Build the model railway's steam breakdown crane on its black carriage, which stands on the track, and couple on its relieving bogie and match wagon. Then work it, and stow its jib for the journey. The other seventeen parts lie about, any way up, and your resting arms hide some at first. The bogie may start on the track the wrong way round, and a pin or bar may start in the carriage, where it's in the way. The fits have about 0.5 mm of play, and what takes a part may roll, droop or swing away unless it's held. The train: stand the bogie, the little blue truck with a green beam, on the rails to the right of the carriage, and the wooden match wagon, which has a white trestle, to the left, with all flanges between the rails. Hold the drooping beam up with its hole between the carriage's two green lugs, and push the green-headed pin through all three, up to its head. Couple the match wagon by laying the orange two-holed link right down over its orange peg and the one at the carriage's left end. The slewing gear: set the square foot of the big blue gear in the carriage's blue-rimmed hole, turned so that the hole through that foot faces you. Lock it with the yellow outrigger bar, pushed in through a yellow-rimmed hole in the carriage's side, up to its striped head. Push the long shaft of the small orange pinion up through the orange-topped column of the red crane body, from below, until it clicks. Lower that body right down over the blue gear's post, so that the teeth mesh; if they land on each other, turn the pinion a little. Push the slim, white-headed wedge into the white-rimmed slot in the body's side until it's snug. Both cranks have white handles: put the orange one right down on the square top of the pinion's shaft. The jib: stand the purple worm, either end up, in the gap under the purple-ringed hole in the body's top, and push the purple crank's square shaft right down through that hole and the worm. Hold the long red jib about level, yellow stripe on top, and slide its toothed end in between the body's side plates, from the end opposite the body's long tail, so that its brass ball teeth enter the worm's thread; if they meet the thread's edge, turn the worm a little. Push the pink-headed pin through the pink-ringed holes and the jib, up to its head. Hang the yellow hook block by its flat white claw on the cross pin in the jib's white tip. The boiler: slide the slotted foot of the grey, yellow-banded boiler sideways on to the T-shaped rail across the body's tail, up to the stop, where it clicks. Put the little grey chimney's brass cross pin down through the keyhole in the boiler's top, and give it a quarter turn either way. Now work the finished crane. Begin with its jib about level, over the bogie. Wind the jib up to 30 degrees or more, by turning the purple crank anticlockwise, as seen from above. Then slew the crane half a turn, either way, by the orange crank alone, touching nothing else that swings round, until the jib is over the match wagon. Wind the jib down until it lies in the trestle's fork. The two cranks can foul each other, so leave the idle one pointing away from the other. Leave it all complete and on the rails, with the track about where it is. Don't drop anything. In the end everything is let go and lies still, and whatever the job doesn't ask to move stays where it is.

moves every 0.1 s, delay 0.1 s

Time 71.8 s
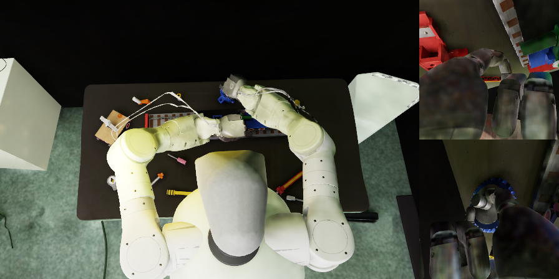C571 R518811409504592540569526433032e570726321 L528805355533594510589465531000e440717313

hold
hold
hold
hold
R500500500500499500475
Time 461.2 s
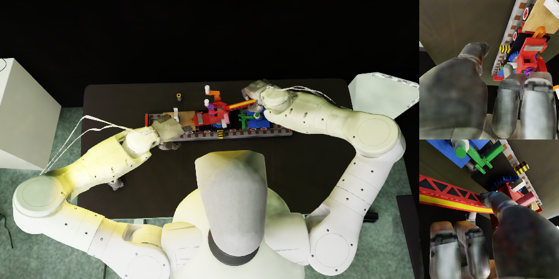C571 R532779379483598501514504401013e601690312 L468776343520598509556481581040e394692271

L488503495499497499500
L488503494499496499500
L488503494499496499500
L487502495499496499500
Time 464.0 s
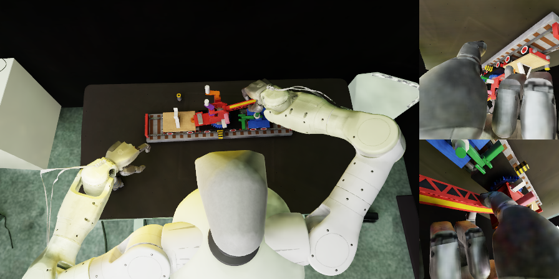C571 R532779379483598501514504401013e601690312 L432785325530595510520483596050e391725221

L488504494499496499500
L488504494499497498500
L487504495499497498500e500491495
L488503496500496499500e498487497
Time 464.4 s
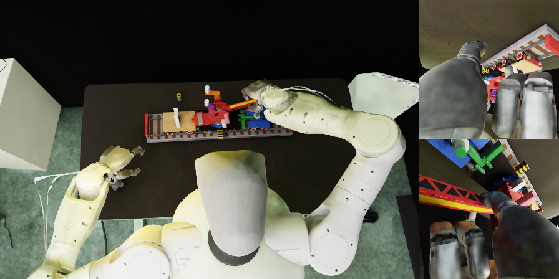C571 R532779379483598501514504401013e601690312 L427786323532594511515484598050e392725218

L489505495499496499500
L489505494499496498500
L488504494499496498500
L488504495499496498500e499491497
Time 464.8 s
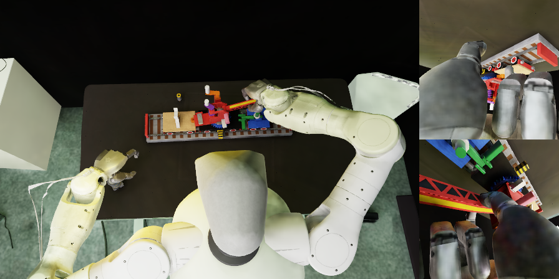C571 R532779379483598501514504401013e601690312 L422788320533594512508485598050e393722216

L488504495499496498500e498487499
L488505494499496499500
L488505495499496499500
L489504495499496499500
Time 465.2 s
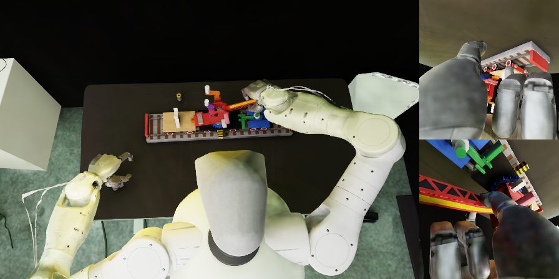C571 R532779379483598501514504401013e601690312 L417790318534593513502486599050e393719214

L489504495499496498507e499490500
L488505495499496498507e497487502
L489506495499496498500
L488506495499495498500
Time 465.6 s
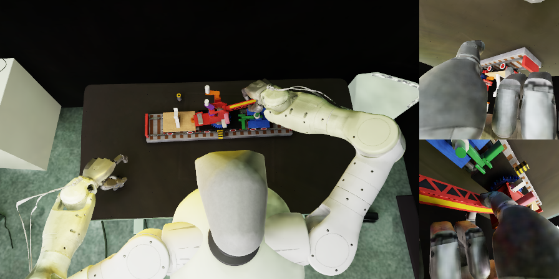C571 R532779379483598501514504401013e601690312 L412792316536592514496487599056e393717214

L488506494499495498500
L489505495499495498500e499491501
L489505495499496498500e497488504
L492504496
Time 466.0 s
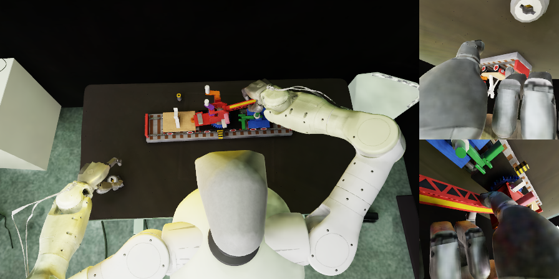C571 R532779379483598501514504401013e601690312 L407795313538591515488489599056e393715213

L492504496499496499500
L490506496499494498500
L489507495499494497500e498493503
L489506495499494498500e497491505
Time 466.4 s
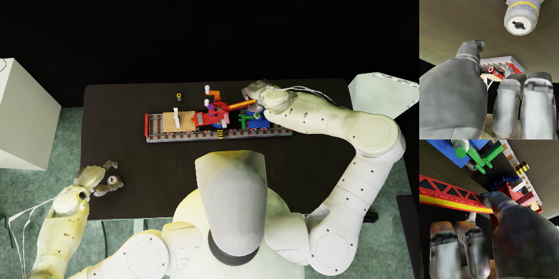C571 R532779379483598501514504401013e601690312 L403797312539590517481490598056e393714213

L490507495498495498500
L491506496499495498500
L494504498500497499500
L494504498499496499500
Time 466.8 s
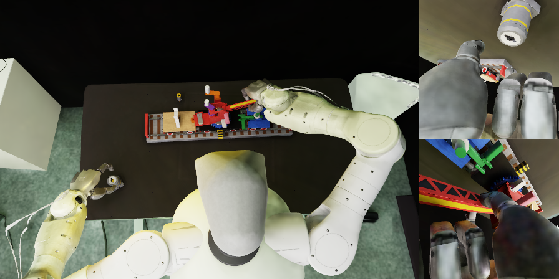C571 R532779379483598501514504401013e601690312 L399799310540590518475492596056e392712214

L494505498499495498500e497494506
L494505498499495498500e497492507
L496505498499496498500
L496504498499496498500
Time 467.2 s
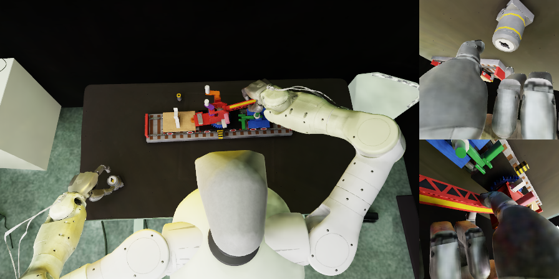C571 R532779379483598501514504401013e601690312 L397801309541589520468494595056e392710216

L496504498499496499500
L496504499499497499500
L496503499499497499500e498495506
L497502499500497499500e498494506
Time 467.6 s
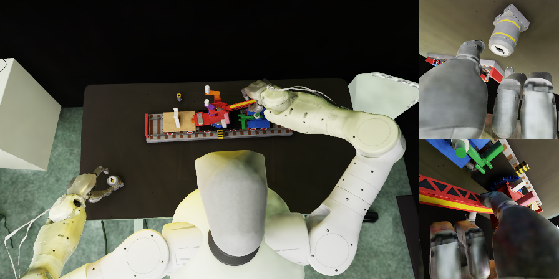C571 R532779379483598501514504401013e601690312 L395803308542589520463496593056e391710216

L499502499
L499502500499498499500
L499503500499497499500
L500504500499497499500
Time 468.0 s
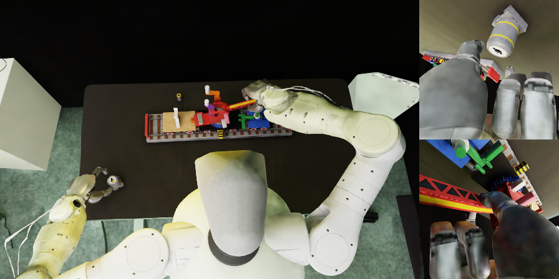C571 R532779379483598501514504401013e601690312 L395804308542588521460497591056e391709217

L500504500500497498500
L499503500500497498500
L499503500499497499500e498496506
L499504500499496499500e498495507
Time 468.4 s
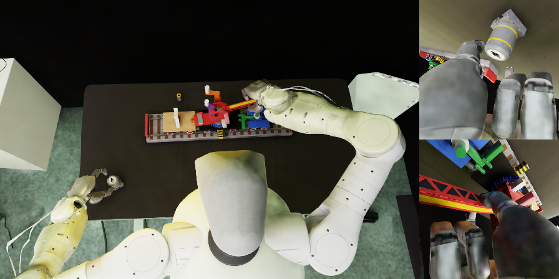C571 R532779379483598501514504401013e601690312 L394805308543587523455499590056e391709218

L500504500499496499500
L500503500499497498500
L500503500499497498500
L500502500
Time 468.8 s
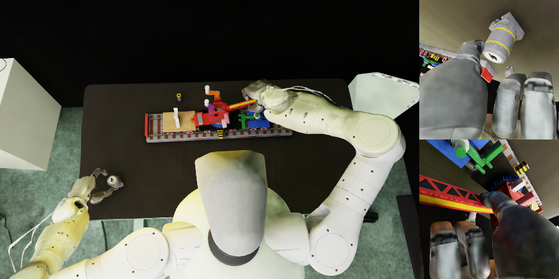C571 R532779379483598501514504401013e601690312 L394807307544587523451501587056e390708220

hold
hold
hold
L501501501
L501503501
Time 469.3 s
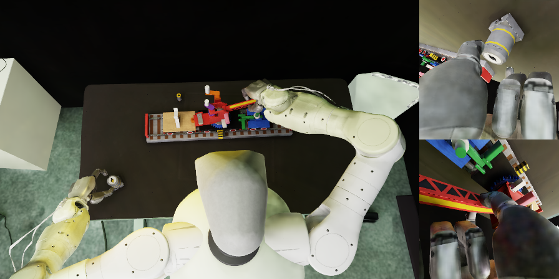C571 R532779379483598501514504401013e601690312 L394807308544587524451501587056e390709221

L501504501
L501503501
L501503501
L501503500
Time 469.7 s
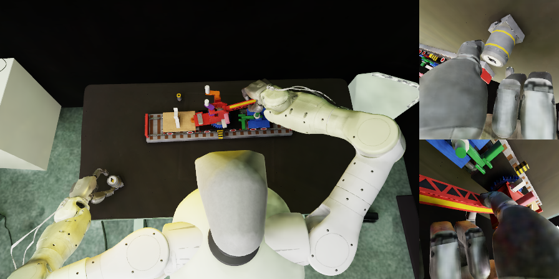C571 R532779379483598501514504401013e601690312 L395809308544587524451501587056e389709222

L502503500
L501503501
L501504501500499501500
L501504501
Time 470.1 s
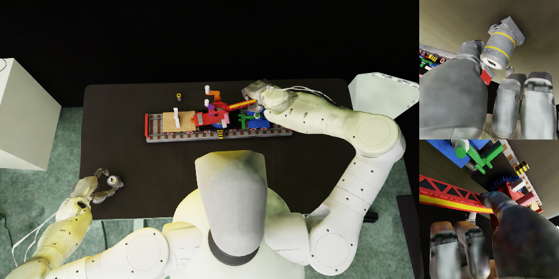C571 R532779379483598501514504401013e601690312 L395810308543587524450501586056e389709223

L502503501
L502503501
L501503500
L501503500
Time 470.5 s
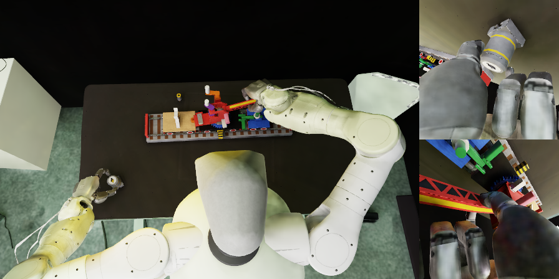C571 R532779379483598501514504401013e601690312 L396811309543587524450501586056e388709225

L501503501e498499508
L501504501e498499509
L502504500
L502503501
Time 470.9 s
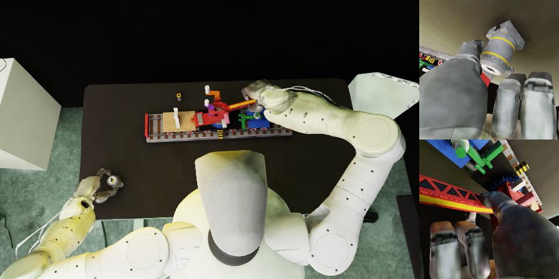C571 R532779379483598501514504401013e601690312 L397813309543587524450501587056e388709227

L501503501
L501503500
L501503500
L501504501
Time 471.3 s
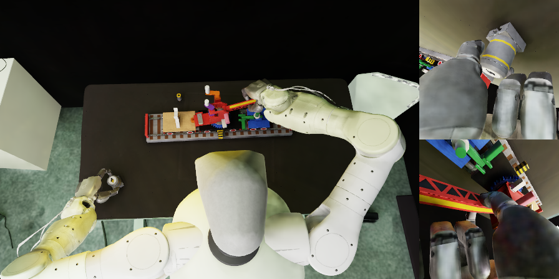C571 R532779379483598501514504401013e601690312 L397814309543587524450501587056e388710229

L501504501
L501503500
hold
hold
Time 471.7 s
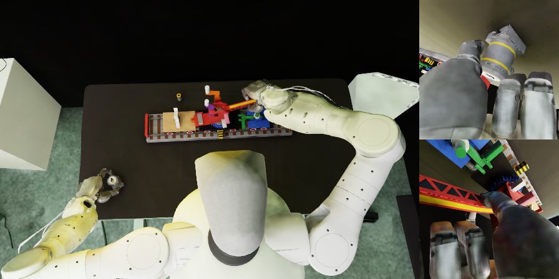C571 R532779379483598501514504401013e601690312 L398815309543587524450501587056e387710230

hold
hold
L500500500500500500471
L500500500500500500471
L500500500500500500488
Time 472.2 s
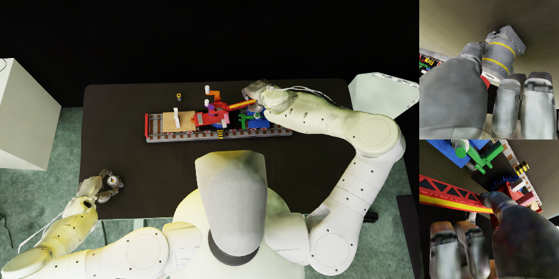C571 R532779379483598501514504401013e601690312 L398815309543587524450501586041e388710229

L500500500500500500491
L500500500500500500491
L500500500500500500491
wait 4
L501486501501501499490
L501472501
L517466505501503499490
L533465510502505498490
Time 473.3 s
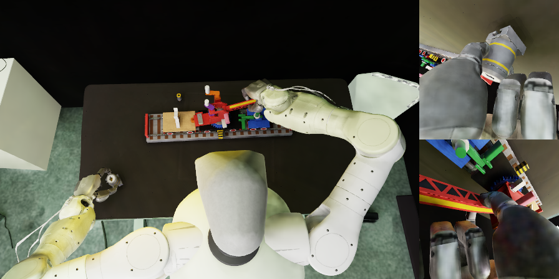C571 R532779379483598501514504401013e601690312 L401806311545586524452501588041e389708223

L527478508502504499490
L515491505
L512495504500501500490
L512495504
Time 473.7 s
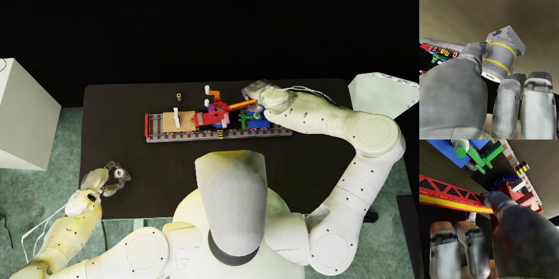C571 R532779379483598501514504401013e601690312 L410799314547585524455500589041e390707220

L513495504500502499490
L513495504e498496506
L513494504e498496506
L513495504501501500490
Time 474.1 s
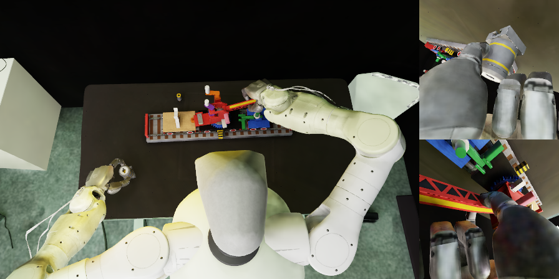C571 R532779379483598501514504401013e601690312 L415797316548585523457500590041e390707221

L513496504
L513496505500502500490
L513496505
L513496505
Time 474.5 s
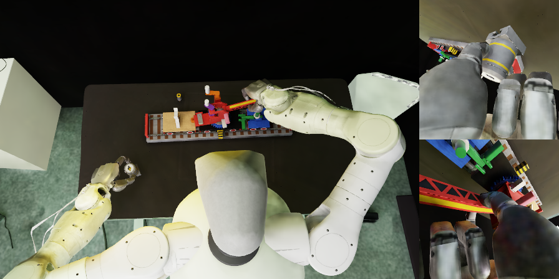C571 R532779379483598501514504401013e601690312 L420796318548585522458500591041e389707223

L513496504
L513496504501502500490
L513496505
L513496505
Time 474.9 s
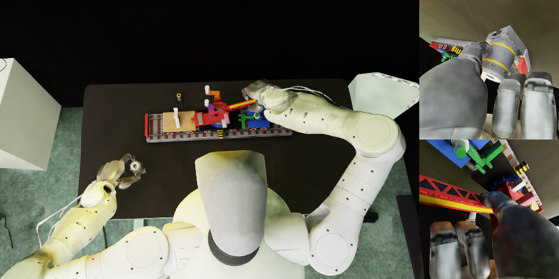C571 R532779379483598501514504401013e601690312 L425794320549585522460499591041e389707225

L513497505500501499490
L513497505
L514497505
L514497505500502500490
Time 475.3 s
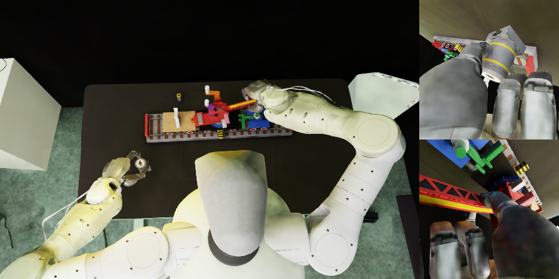C571 R532779379483598501514504401013e601690312 L431793322549584522460500592041e388708227

L514497505
L513497505
L513496505
L513496505501501500490
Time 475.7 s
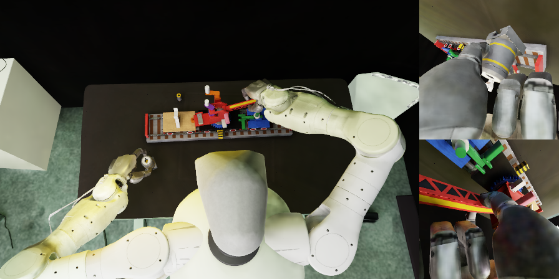C571 R532779379483598501514504401013e601690312 L436792324550584521462500592041e387709231

L513497505
L514498505500502500490
L514497505
L513497505
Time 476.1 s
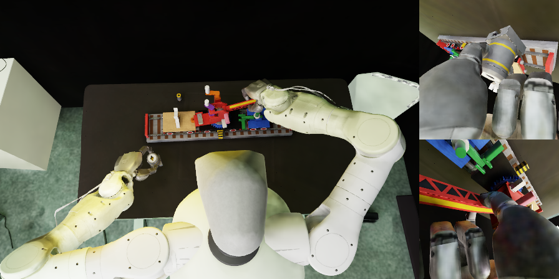C571 R532779379483598501514504401013e601690312 L442791326550584520463500593041e387710235

L513498506
L514497506501502500490
L514497505
L513497505
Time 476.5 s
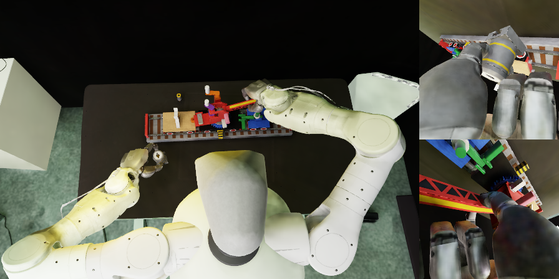C571 R532779379483598501514504401013e601690312 L447790329550584519465499594041e386711239

L513497506
L514498506500501500490
L514498506
L514498506500502500490
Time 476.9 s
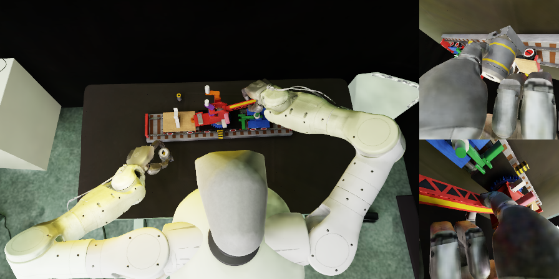C571 R532779379483598501514504401013e601690312 L452790331550584519466500594041e386712245

L514497506
L513498506
L513498505500501500490
L513498505
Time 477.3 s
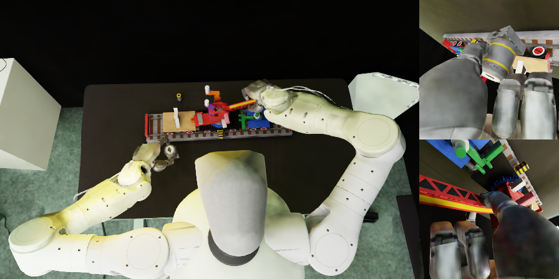C571 R532779379483598501514504401013e601690312 L458789334551584518467500594041e387713250

L513498506500502500490
L513498507
L513498506
L513498506501501500490
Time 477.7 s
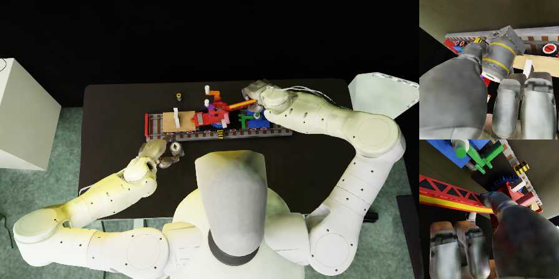C571 R532779379483598501514504401013e601690312 L463788336551585517469500595041e387714256

L513498507
L513499507500502500490
L514499507
L513498506
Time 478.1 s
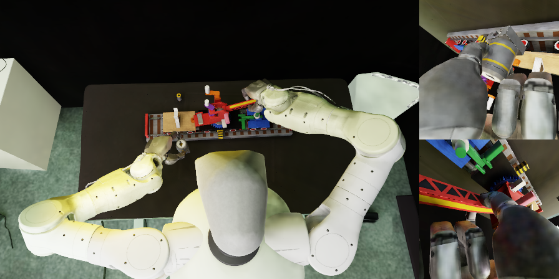C571 R532779379483598501514504401013e601690312 L468788339551585516471500596041e389715262

L513498506500501500490
L512499507
L512499508500502500490
L513499508
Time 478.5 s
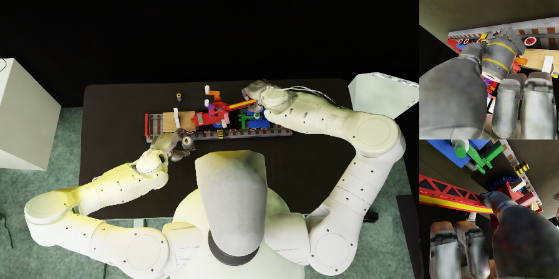C571 R532779379483598501514504401013e601690312 L473788342551585515472500596041e391716268

L513499508500502500490
L513500508
L513500507501502501490
L512499506
